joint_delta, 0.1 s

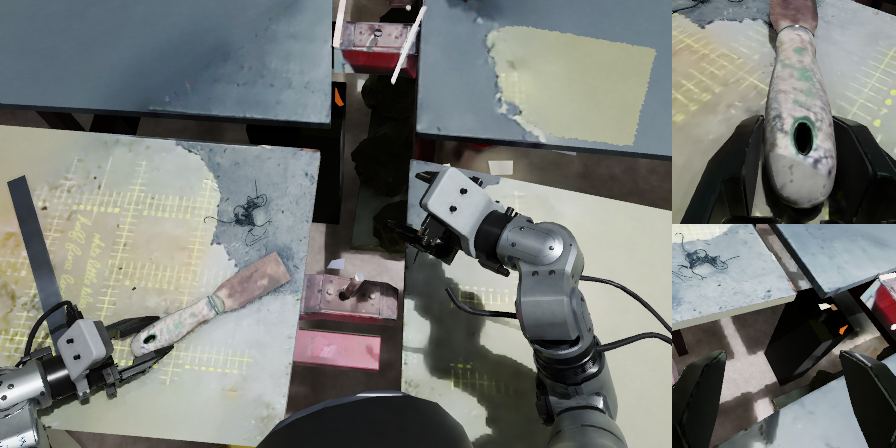R joints -32 -29 -10 -41 -10 69 63, 319 -136 124, 71 51 -49, 66 -73 20, 61. L joints -31 60 -23 44 -43 -23 -84, 264 210 13, 24 -87 -43, -96 -27 0, 37. Camera 110 12 657, 36 -9 -93, -26 -97 0

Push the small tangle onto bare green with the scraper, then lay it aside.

R500500500500500500500499 L513527503451491532516463
